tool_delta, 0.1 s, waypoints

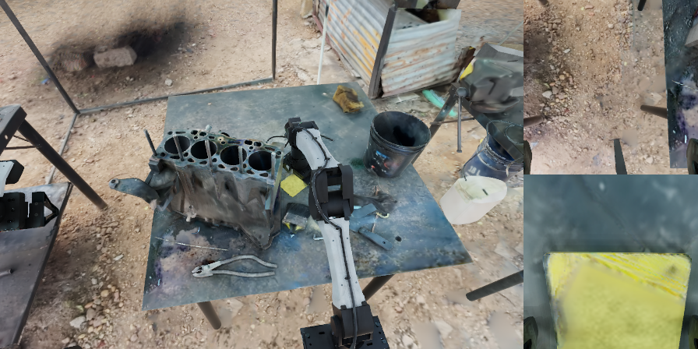R 136 784 636, 9 99 9, 67 1 -74, 93. L -486 491 298, -6 87 49, 99 -1 14, 98. Camera 799, 0 77 64, 100 0 0

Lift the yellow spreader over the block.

R504506504499500500499 L500500500500500500500
